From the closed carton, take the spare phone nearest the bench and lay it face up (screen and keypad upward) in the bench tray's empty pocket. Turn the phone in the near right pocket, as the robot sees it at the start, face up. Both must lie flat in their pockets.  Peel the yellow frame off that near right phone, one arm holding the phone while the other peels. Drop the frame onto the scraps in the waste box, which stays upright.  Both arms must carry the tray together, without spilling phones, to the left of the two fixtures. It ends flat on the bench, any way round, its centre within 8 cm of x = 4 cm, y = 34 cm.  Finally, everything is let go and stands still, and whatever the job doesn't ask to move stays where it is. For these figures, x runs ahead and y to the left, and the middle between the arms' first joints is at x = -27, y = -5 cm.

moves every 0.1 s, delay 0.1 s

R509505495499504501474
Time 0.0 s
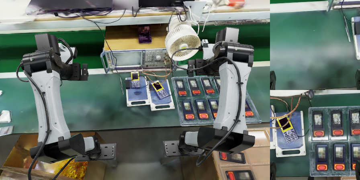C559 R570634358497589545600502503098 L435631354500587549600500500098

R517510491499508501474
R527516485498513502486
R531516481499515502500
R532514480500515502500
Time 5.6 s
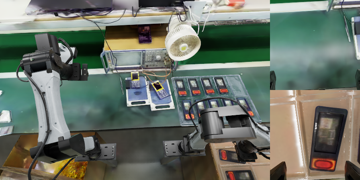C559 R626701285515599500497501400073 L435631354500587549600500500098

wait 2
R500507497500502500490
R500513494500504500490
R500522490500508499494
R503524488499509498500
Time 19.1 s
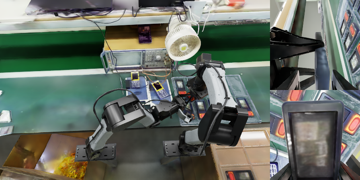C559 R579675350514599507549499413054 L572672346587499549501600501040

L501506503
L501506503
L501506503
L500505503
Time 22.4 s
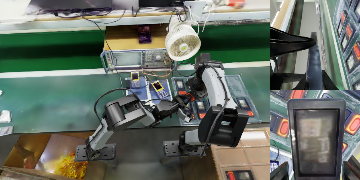C559 R578673351516598510551500414066 L572674346588501548499600499014

R505480498505503488500
R507487496502503491500
R507491495501503491500 L500499500490500494500
R507492496500503492500 L500498500481500490500
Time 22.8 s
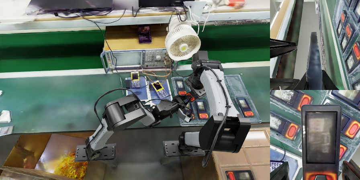C559 R577667351524596517551502414066 L572674346588501548499600498014

R506491497501503492500 L500499500474500487500
R506490498501503492500 L500498500471500485500
R507491498501503493500 L500498500474500486500
R506491497501502493500 L500499500461500480500
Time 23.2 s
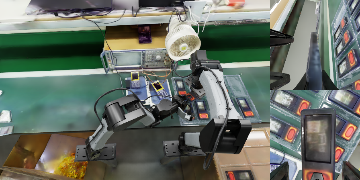C559 R578665351529594518551501414066 L572674346588501548510597478014

R507492497501502493500 L500498500448500474500
R505494497500502494500 L500498500437500468500
R505496498500502495500 L500499500431500465500
R505498498499502497500 L500498500428500464500
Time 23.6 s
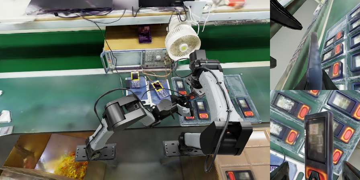C559 R578663351533592520551500414066 L572674346588501548532572439014

R505499497499502497500 L500498500426500463500
R505500498499502497500 L500498500426500463500
R505500498499502497500 L500498500425500463500
R504500498 L500498500425500463500
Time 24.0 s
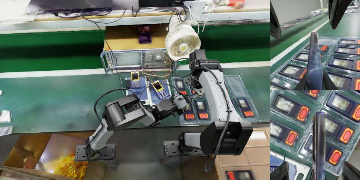C559 R578662351535592520550500414066 L572674346588502548548504412014

R502501498 L500498500426500463500
L500497500426500462500
L500497500426500462500
L500497500426500462500
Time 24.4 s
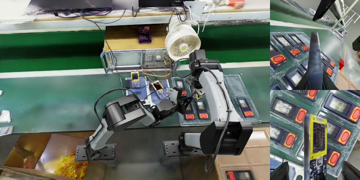C559 R579662351537591519549499413066 L572675346588502548536431437014

L500497500426500463500
L500497500447500473500
L500497500467500483500
L500497500483500491500
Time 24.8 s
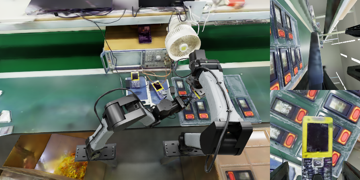C559 R579662351537591519549499413066 L572675346588502548508401490014

L500497500491500495500
L500497500496500497500
L500497500
L500497500
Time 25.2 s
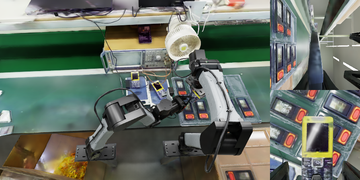C559 R579662351537591519549499413066 L572675346588502548502400501014

L500497500
L500497500
L500497500
L500497500
L500497500
L500497500
L500497500
R497509498500501500500 L500497500
R494517497500502500500 L500497500
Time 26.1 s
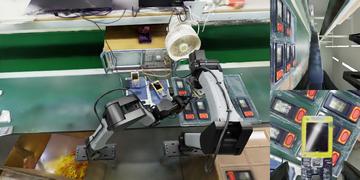C559 R579663350537591519549498413066 L572675346588502548501400502014

R495515498 L500497500
R497512501504503499500 L500497500
R499508503506504499500 L500497500
R499510502505503499500 L500497500
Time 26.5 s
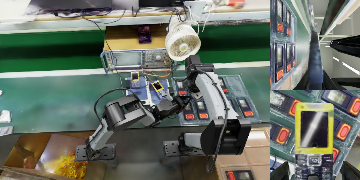C559 R577669348536592515549495413066 L572675346588502548502400501014

R500507503505503498500 L500498500
R500504504505503498500 L500498500
R501502505505502498500 L500498500
R502502505505502499500 L500498500
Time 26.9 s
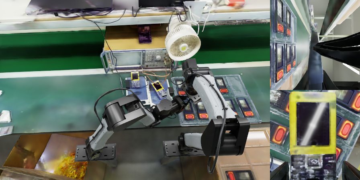C559 R576674347537592514547495412066 L572675346588502548502400501014

R503503504505501499500 L500498500
R503501504504501499500 L500498500
R503499504504501499500
R503498504504501499500
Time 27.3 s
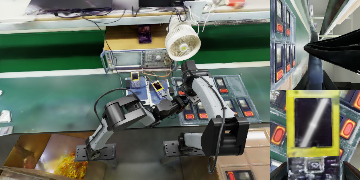C559 R576676347537592515547495412066 L572675346588502548501400501014

R503498503504501499500
R503498503504501499500
R503496503504501499500
R503495503504501499500
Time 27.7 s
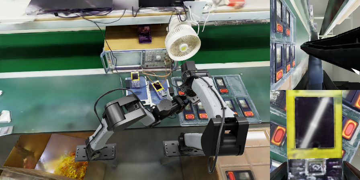C559 R576677348537592515547496412066 L572674346588502548501400501014

R503495503503501499500
R503495502503501499500
R502496502503501499500
R502496502
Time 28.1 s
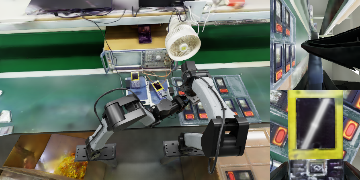C559 R576676348537591517547497412066 L572674346588501548501400501014

R501498501
hold
hold
R500500500500500500492
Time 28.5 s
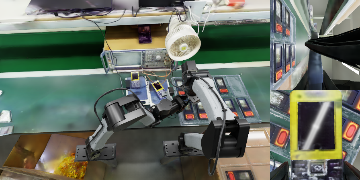C559 R576675348538591518546499411066 L572674346588501548501400501014

R500500500500500500492
R500500500500500500484
R500500500500500500484
R499500501500500500484
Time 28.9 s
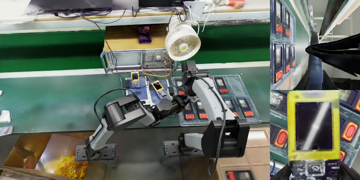C559 R577675348538591518546498411054 L572674347588501548501400501014

R499500500500500500492
R500500500500500500492
R500500500500500500492
hold
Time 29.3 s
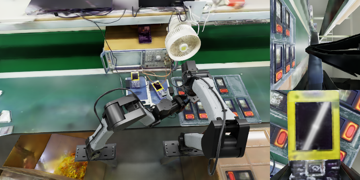C559 R577675348538591518546498411054 L572674347588501548501400501014

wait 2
L500500499500500500526
L500500500500500500526
L500501500499500500517
L500504500
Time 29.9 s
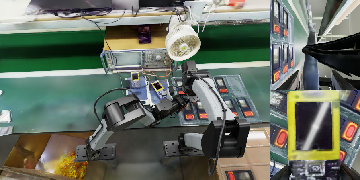C559 R577675348538591518546498411054 L572673347588500548500400500039

L500506500
L500506500
R510500505 L490506496
R520500510 L481506490
R532503515499496500490 L467506488500501502500
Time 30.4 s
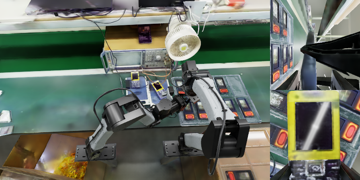C559 R578675349538591518545499411054 L571673346588500548500400501039

R536505520499491501490 L460503489501503501500
R533504524500487501490 L461499490502504500500
R532504526502482501490 L459498497503507500500
R533505528502478501490 L458498501505509501500
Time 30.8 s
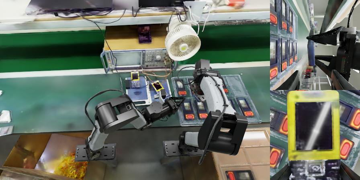C559 R590678351538591516546496411054 L560674342589502546502400501039

R533505527503477501490 L459499503505511501500
R533507527502476501490 L459500500506513502500
R533507529503475501490 L460500497506516502500
R533505529504475501490 L462501494506516503500
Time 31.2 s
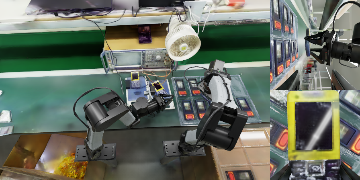C559 R601681355534592520559496419054 L545673346592501540502400498039

R535503530505475500490 L461501494506517503500
R536502531505474500490 L460503492506517503500
R535502531505475499490 L461505491505517503500
R536503530505475499490 L461506491505517503500
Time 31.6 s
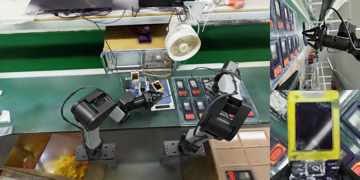C559 R613685359528593525572497431054 L532671348595501530503400494039

R536504529505475500490 L461505489505518503500
R535503528506476500490 L462505489505518503500
R536504528506475500490 L463506488504518504500
R536505528505474500490 L466509488502517505500
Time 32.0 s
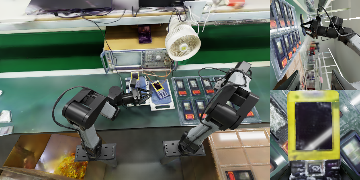C559 R625688364522593530583498445054 L518669350598500520503401487039

R534505526505476500490 L470511488500516505500
R534507525505476500490 L478511488499513504500
R532508522504475501490 L485510489499511503500
R529508521504477502490 L490509491498509502500
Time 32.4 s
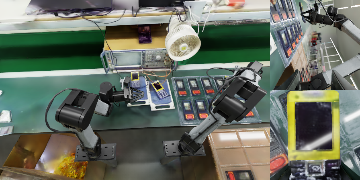C559 R637691371517592535592498461054 L509669349600502509504402483039

R530510520503476503490 L494507494498506502500
R527511518503476504490 L496507496498504501500
R525511518503477504490 L498507496498502501500
R512510511502482504490 L498507498
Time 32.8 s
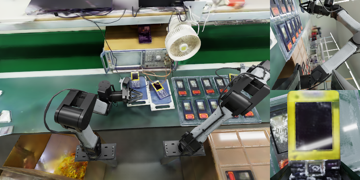C559 R651693376511592538598497478054 L508670347600503503504402482039

R505509509502485505490 L498507498
R503508509502486506490 L498507499
R507507512503487505490 L499507499
R507509509503489505490 L499507499
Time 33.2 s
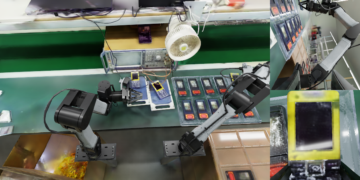C559 R656695379507592539599497490054 L507670347600503503503402482039

R503509506502490506490 L500506499497500501500
R501508506503491506490 L500506499497500501500
R497507506503493506490 L500505499
R497507505503493506490 L500504499
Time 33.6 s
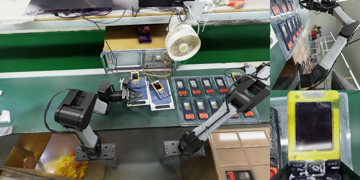C559 R660696380504592539600497497054 L507670347600503503504402483039

R498507506503493506490 L500502499
R501508507503493505490
R499508505503494505490
R496508504503495506490
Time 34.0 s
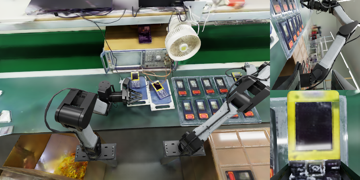C559 R662696381503592538600497501054 L507671347600504503504401484039

R494507504503496506490
R494506505504496505490
R494506505504497505490
R494506505504497505490
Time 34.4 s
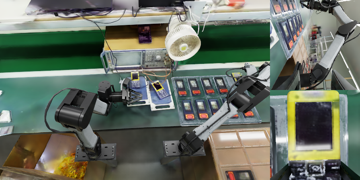C559 R662697381501592538600498502054 L507671347600504503504401484039

R495506504503498505490
R497505502502498503490
R498501502
R500497501
